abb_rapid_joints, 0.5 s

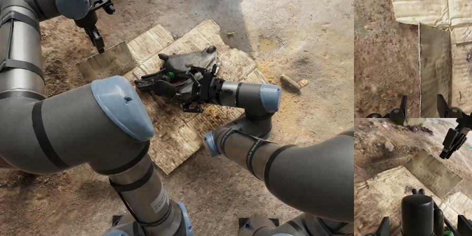R joints -63 -117 -130 33 131 -42, 490 72 209, 27 86 -43, 95 -16 27, 88. L joints -67 -125 -70 -86 94 77, 664 367 185, -20 -2 -98, -80 -58 18, 42. Camera 180 61 924, 28 1 -96, 2 -100 -1
T_ROB_R: MoveAbsJ [-63.4,-116.9,-130.3,32.5,130.8,-41.9], vmax, fine, tool0;
T_ROB_R: g_MoveTo 87.6;
T_ROB_L: MoveAbsJ [-67.5,-125.4,-69.9,-86.0,93.5,76.5], vmax, fine, tool0;
T_ROB_L: g_MoveTo 42.3;

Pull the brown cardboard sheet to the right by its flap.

T_ROB_R: MoveAbsJ [-59.4,-122.3,-127.8,37.3,127.1,-38.7], vmax, fine, tool0;
T_ROB_L: MoveAbsJ [-67.6,-122.2,-80.7,-78.4,93.4,76.2], vmax, fine, tool0;
T_ROB_L: g_MoveTo 42.4;
